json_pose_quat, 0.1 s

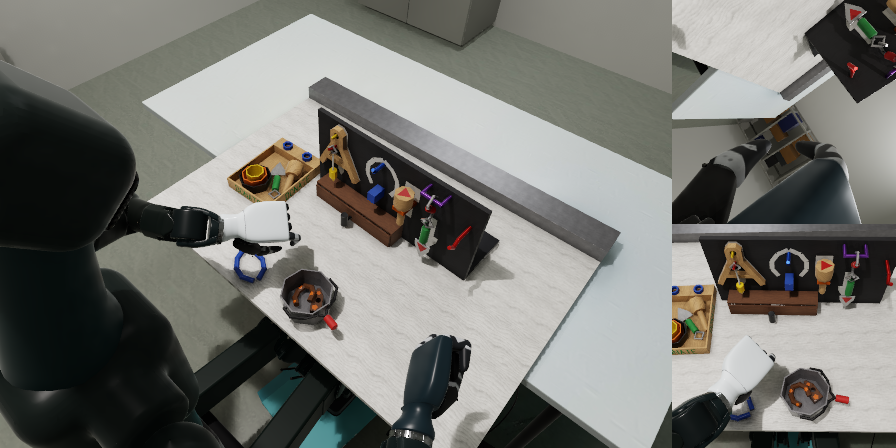R 380 -352 255, 89 -8 -46, 34 78 52, 23, tips -6 71 200, 0 112 197, -12 80 139, -35 88 135, -57 99 133. L 414 83 101, 30 -2 -95, 78 -58 25, 19, tips -15 87 186, -7 160 172, 5 111 123, 28 117 119, 51 127 115. Camera 28 -422 942, 47 43 -77, 67 -74 0
{"right": {"position": [0.380, -0.352, 0.255], "rotation": [0.503, 0.299, 0.799, 0.138], "gripper": 0.023, "thumb": [-0.006, 0.071, 0.200], "index": [0.000, 0.112, 0.197], "middle": [-0.012, 0.080, 0.139], "ring": [-0.035, 0.088, 0.135], "little": [-0.057, 0.099, 0.133]}, "left": {"position": [0.414, 0.083, 0.101], "rotation": [0.076, 0.879, 0.453, 0.130], "gripper": 0.019, "thumb": [-0.015, 0.087, 0.186], "index": [-0.007, 0.160, 0.172], "middle": [0.005, 0.111, 0.123], "ring": [0.028, 0.117, 0.119], "little": [0.051, 0.127, 0.115]}}

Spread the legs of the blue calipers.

{"right": {"position": [0.381, -0.352, 0.258], "rotation": [0.505, 0.299, 0.797, 0.139], "gripper": 0.025, "index": [0.000, 0.111, 0.197]}, "left": {"position": [0.394, 0.114, 0.093], "rotation": [0.051, 0.867, 0.488, 0.086], "gripper": 0.017}}
